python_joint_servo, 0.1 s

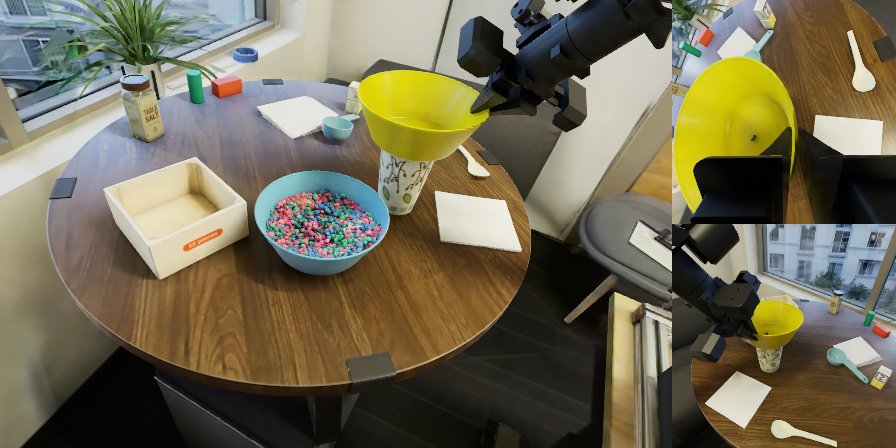R joints 1 110 99 -45 13 60, 494 -29 176, 55 -22 -81, -77 -50 -39, 2. Camera 425 509 397, 32 -67 -67, -86 -51 10
arm.servo_j([0.020, 1.916, 1.720, -0.780, 0.233, 1.049])
arm.gripper.move(0.002)

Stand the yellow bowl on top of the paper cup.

arm.servo_j([0.016, 1.912, 1.703, -0.764, 0.221, 1.057])
arm.gripper.move(0.000)
